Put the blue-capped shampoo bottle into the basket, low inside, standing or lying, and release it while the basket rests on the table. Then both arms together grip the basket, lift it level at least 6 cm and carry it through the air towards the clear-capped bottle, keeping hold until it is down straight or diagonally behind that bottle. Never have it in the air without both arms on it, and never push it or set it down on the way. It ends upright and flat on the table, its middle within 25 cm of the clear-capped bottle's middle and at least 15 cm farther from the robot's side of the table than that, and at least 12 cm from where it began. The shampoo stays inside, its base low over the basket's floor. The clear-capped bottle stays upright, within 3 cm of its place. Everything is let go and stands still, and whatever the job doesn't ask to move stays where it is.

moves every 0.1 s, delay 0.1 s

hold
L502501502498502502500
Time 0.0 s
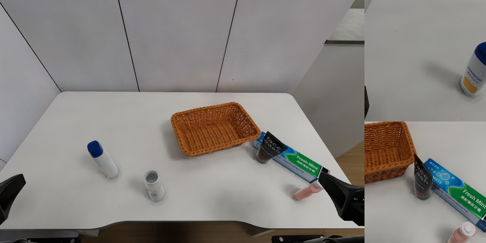C550 R578572280496555584600501504100 L419572278490555583599501511100

L504502504496505503500
L506504507493508505500
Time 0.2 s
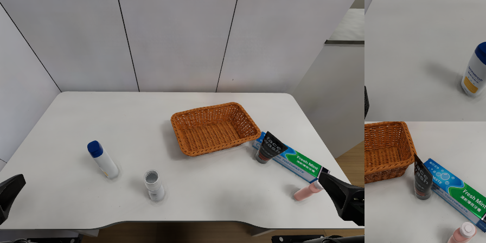C550 R578572280496555584600501504100 L419572278490555583599504510100

L510505510490510506500
L512506513489513507500
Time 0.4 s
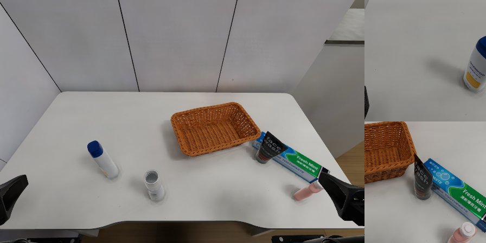C550 R578572280496555584600501504100 L420574279492560579600507505100

L514505515488516507500
L515504517488518507500
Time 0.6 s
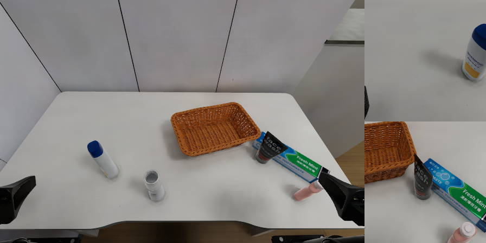C550 R578572280496555584600501504100 L422576281495566575599512496100

L515504519488520506500
L515506520489522506500
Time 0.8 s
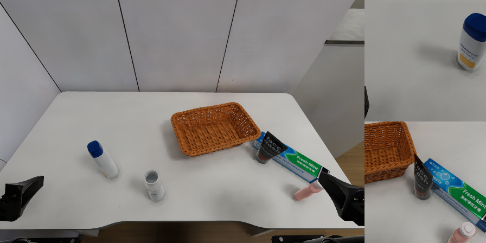C550 R578572280496555584600501504100 L424578284500572569598515484100

L515507522489522504500
L515508522489523503500
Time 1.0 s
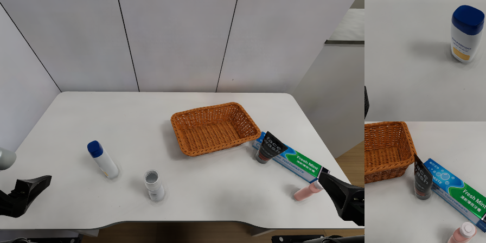C550 R578572280496555584600501504100 L426579286504576565595516475100

L515508523490524502500
L515509524492525500500
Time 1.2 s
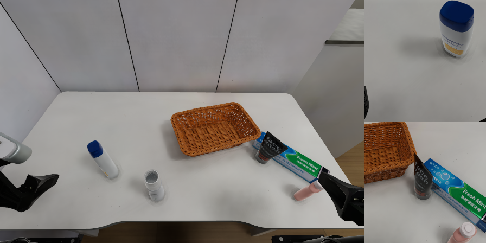C550 R578572280496555584600501504100 L428582289510581558591516462100

L514511524493524498500
L512511524494522497500
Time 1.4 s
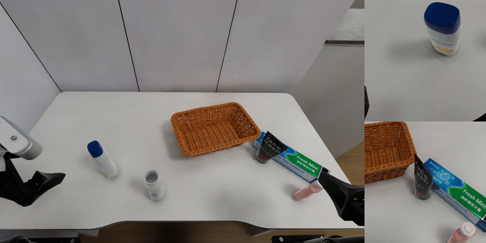C550 R578572280496555584600501504100 L431585293519585549583512445100

L510511524496520496500
L508511523497519496500
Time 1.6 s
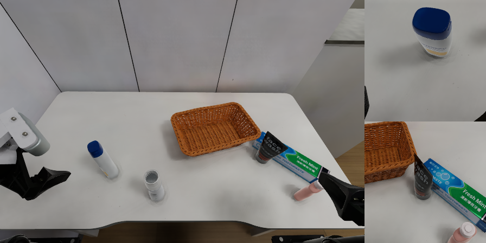C550 R578572280496555584600501504100 L433587296526587542575509435100

L507511522499517495500
L506510521500515495500
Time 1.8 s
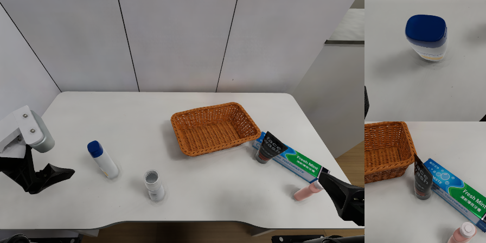C550 R578572280496555584600501504100 L434590299532587537569506428100

L505510519500513495500
L504508517500510495500
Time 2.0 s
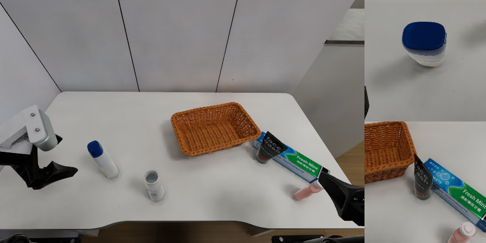C550 R578572280496555584600501504100 L434592301537587534562504422100

L503507515501508495500
L502505512501506496500
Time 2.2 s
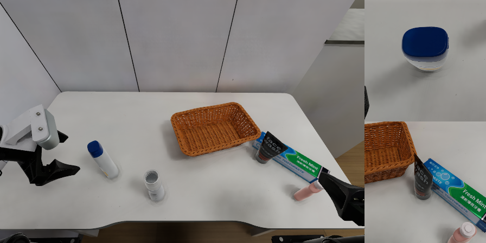C550 R578572280496555584600501504100 L435594303540586531559502419100

L502502510501504497500
L501499507501501497500
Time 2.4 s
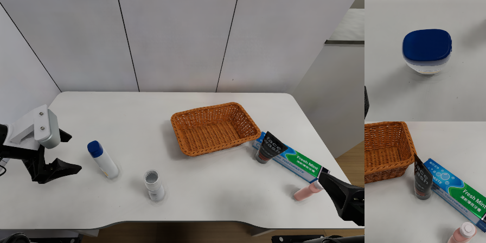C550 R578572280496555584600501504100 L435595304542586530556502417100

L501498505
L501498504
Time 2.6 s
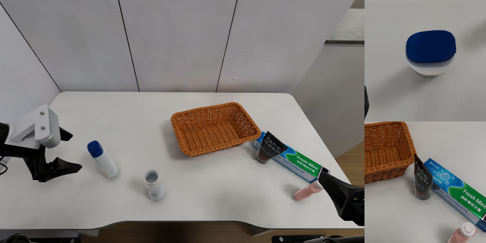C550 R578572280496555584600501504100 L435595305543585531556502417100

L502498503
L502498503
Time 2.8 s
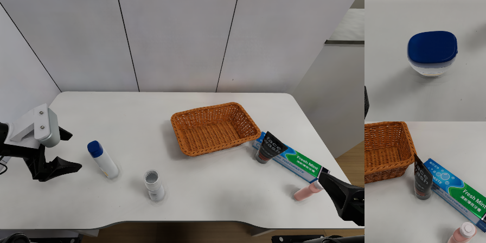C550 R578572280496555584600501504100 L435595305543585531556501417100

L501498502
L501499501
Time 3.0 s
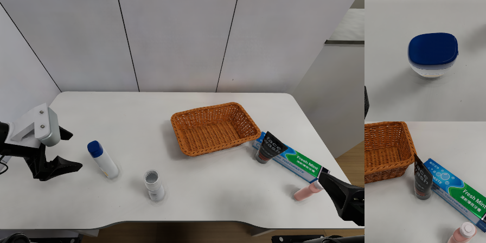C550 R578572280496555584600501504100 L435595306543585531557501418100

hold
hold
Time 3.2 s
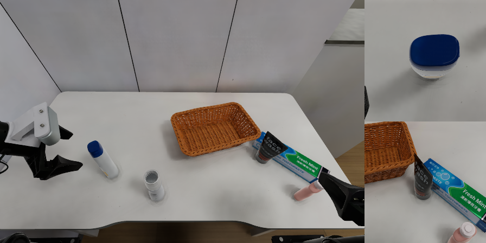C550 R578572280496555584600501504100 L435595306544584531557501418100

hold
L505507502500501500490
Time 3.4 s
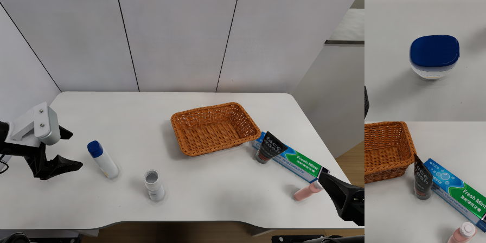C550 R578572280496555584600501504100 L435595306544584531557501418100

L510515505500501500490
L514525508500501501494
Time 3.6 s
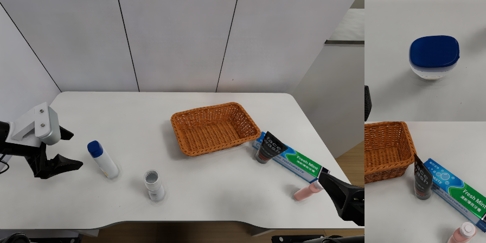C550 R578572280496555584600501504100 L436596306545584530556500417091

L517532510
L517534510
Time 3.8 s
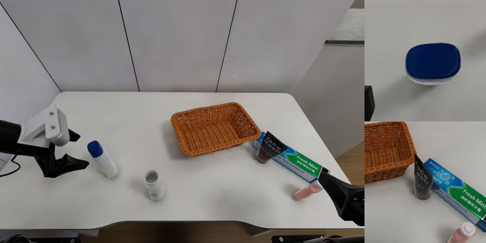C550 R578572280496555584600501504100 L439600308545584530555500417091

L517534511500500501500
L514529509
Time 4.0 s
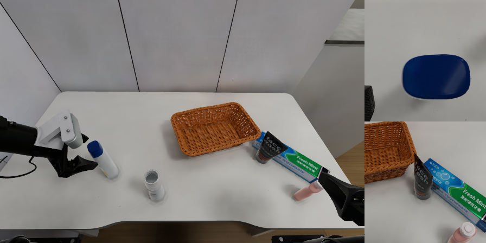C550 R578572280496555584600501504100 L441606310544584530556501417091

L512524507
L507515503500500501460
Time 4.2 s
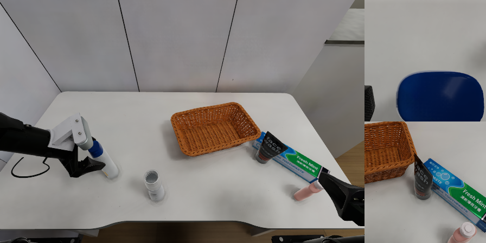C550 R578572280496555584600501504100 L444610312544584530556501417091

L503508499500500500460
L501504497500501500460
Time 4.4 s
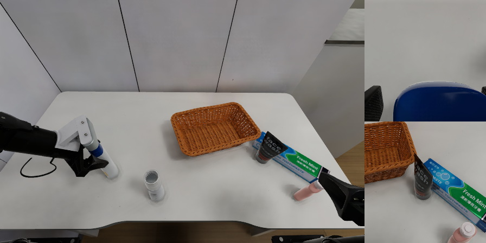C550 R578572280496555584600501504100 L444611313544584531556501417057

L500504496500501501460
L500504496500500501460
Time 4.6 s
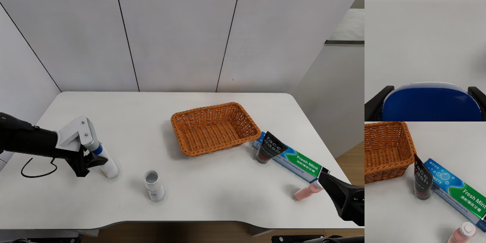C550 R578572280496555584600501504100 L444611313544584531555501417055

L500504496499500501460
L500503497499500501460
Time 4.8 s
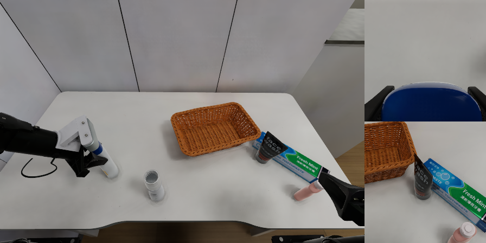C550 R578572280496555584600501504100 L444611313544584531555501417055

L500494497
L500484497
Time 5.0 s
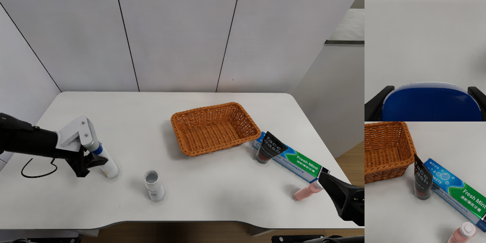C550 R578572280496555584600501504100 L444611313544584531555501417055

L500472497
L501460500
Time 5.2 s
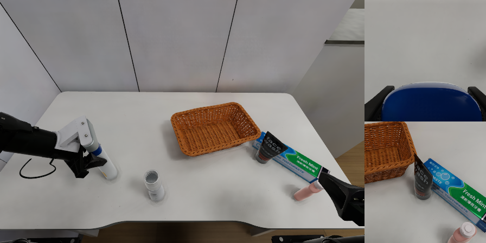C550 R578572280496555584600501504100 L444610311543585529556500417055

L504453504
L506453505
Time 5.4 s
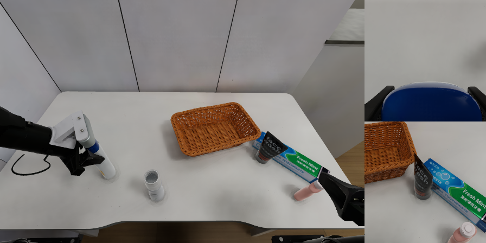C550 R578572280496555584600501504100 L444605311544585529555500417055

L511454506
L515455507
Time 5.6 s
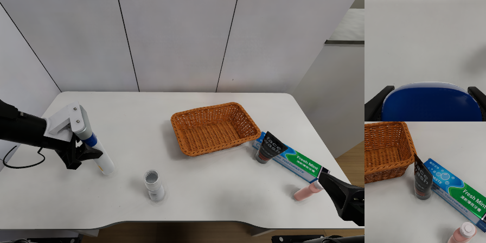C550 R578572280496555584600501504100 L446597312544585528555500416055

L517461508502499500490
L517466509
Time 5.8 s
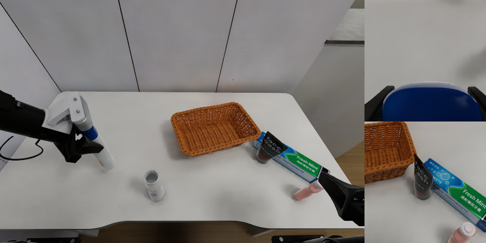C550 R578572280496555584600501504100 L449592313544585528555499416055

L511476507
L506483505503499500490
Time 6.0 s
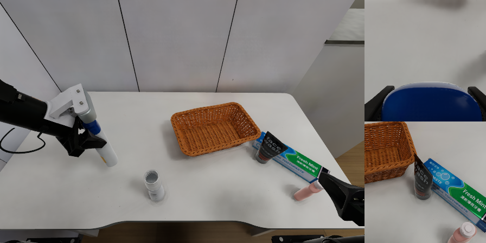C550 R578572280496555584600501504100 L451589314544585528555499417055

L502488504503499500490
L500489504503500500490
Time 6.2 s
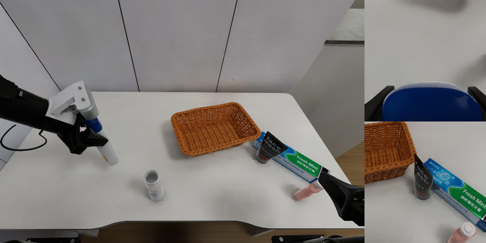C550 R578572280496555584600501504100 L452588314544586528556498417055

L500489504504500500490
L500489504504500500490
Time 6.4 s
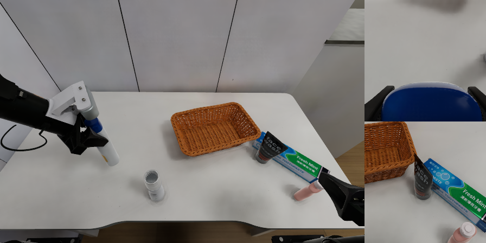C550 R578572280496555584600501504100 L452588314544586527555498417055

L500490503503500500490
L500493502
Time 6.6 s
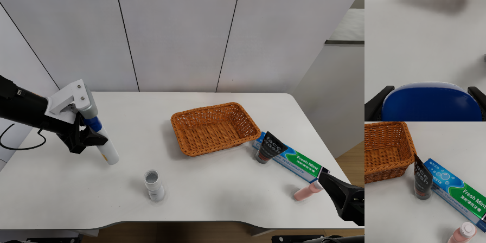C550 R578572280496555584600501504100 L452587315544585529555500417055

L500496501
hold
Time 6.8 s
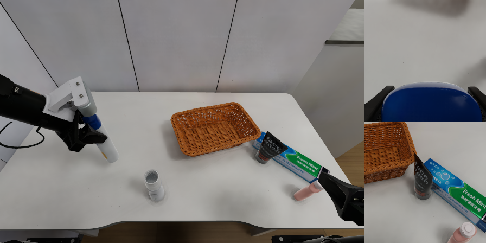C550 R578572280496555584600501504100 L452586315544585530555500417055

hold
hold
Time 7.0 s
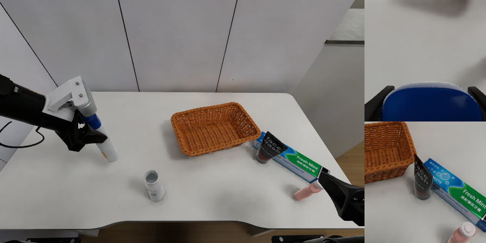C550 R578572280496555584600501504100 L452586315544585530555500417055

L508495503
L516490507
L526488511500498500490
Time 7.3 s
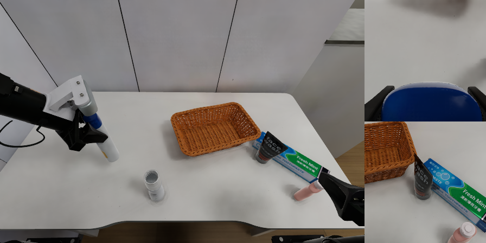C550 R578572280496555584600501504100 L454584315544585530555501416055

L532489515
L536494518499496500490
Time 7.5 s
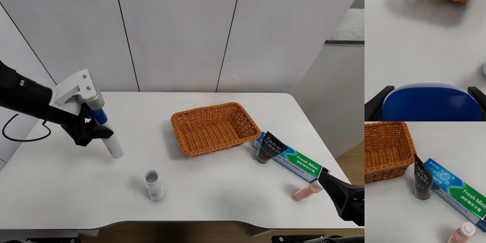C550 R578572280496555584600501504100 L459581317544585530555501416055

L537497520500496500490
L538501521500496500490
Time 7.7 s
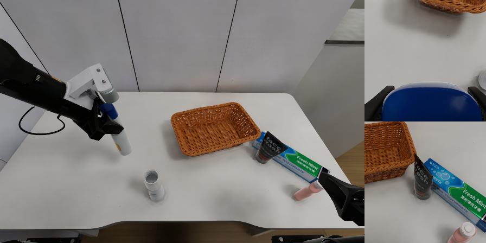C550 R578572280496555584600501504100 L465580319543585530556500417055

L538502522501496500490
L539503522501496500490
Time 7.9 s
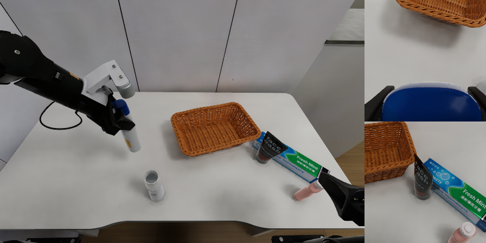C550 R578572280496555584600501504100 L472580322543585530557500418055

L539502522501496500490
L539502522501496500490
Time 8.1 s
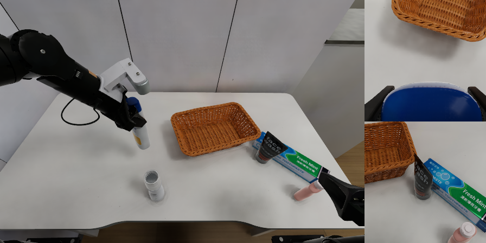C550 R578572280496555584600501504100 L478581325542586530558500419055

L539502522501496500490
L539502522502496500490
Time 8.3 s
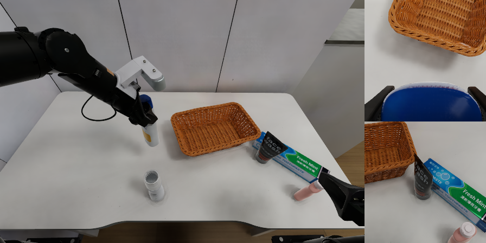C550 R578572280496555584600501504100 L485581327541586530559500419055

L539501522502496500490
L540501523502496500490
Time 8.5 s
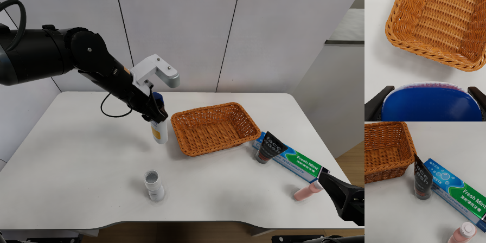C550 R578572280496555584600501504100 L491581330540586531561500420055

L540501523502496500490
L540501521502496500490
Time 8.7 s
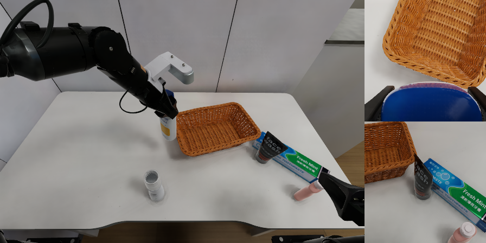C550 R578572280496555584600501504100 L498581334540586532562501422055

L539502519501497500490
L539502519
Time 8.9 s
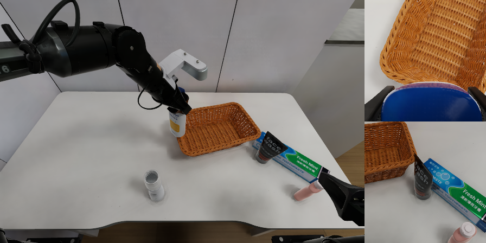C550 R578572280496555584600501504100 L503581336539586533563501423055

L539502519501498500490
L539502519501497500490
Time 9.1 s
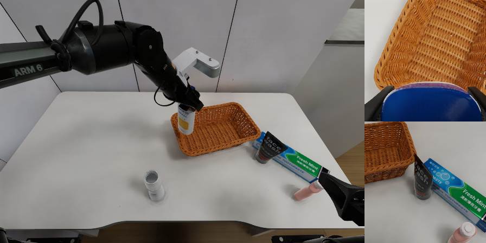C550 R578572280496555584600501504100 L511582339539586533564501423055

L539502519501497500490
L538504519
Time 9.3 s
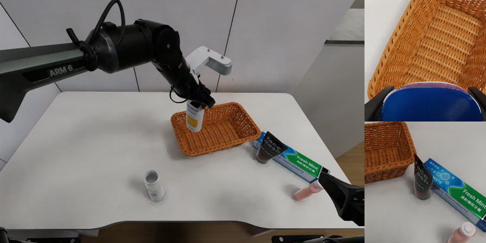C550 R578572280496555584600501504100 L518582342539586534566500424055

L536505518
L533513517502498501490
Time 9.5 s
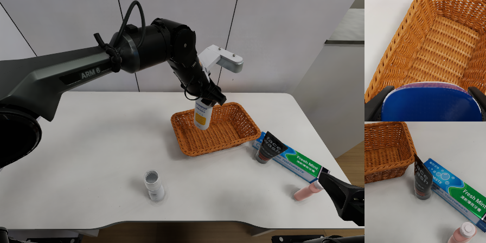C550 R578572280496555584600501504100 L524583345538586534566500425055

L531520515
L524530513
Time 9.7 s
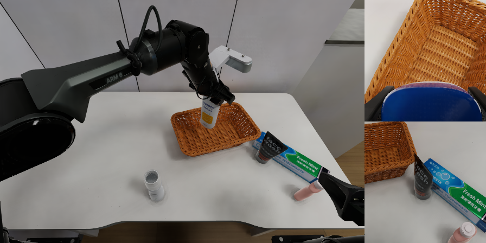C550 R578572280496555584600501504100 L529586347538586535567501426055

L518536510
L511539508
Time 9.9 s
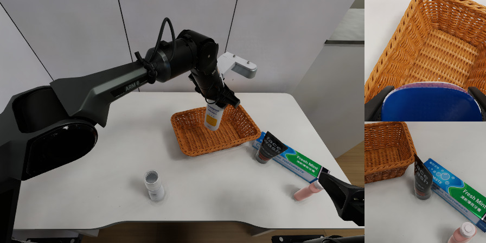C550 R578572280496555584600501504100 L532592348536587534567501426055

L508540508
L505540506
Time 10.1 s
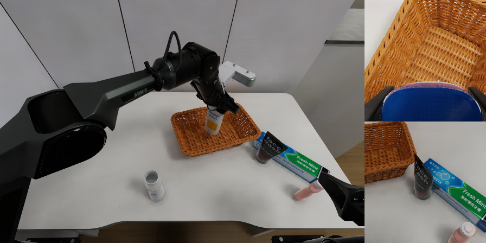C550 R578572280496555584600501504100 L533597348536587534567501426055

L503539505
R496502509498498500460 L503531504
